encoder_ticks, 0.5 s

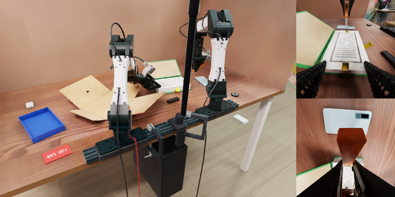R joints -21 103 79 -66 0 78, 309 -371 103, 1 -1 -100, -99 16 -2, 19. L joints -30 131 77 3 60 47, 353 -115 49, -15 -91 -38, -99 16 0, 88. Camera -592 453 565, 76 -42 -49, -48 -88 0
1810,3216,2952,1302,2050,2933,19,1703,3541,2926,2078,2728,2586,88

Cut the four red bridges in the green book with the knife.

1815,3220,2924,1326,2039,2938,0,1700,3563,2917,2063,2686,2574,88
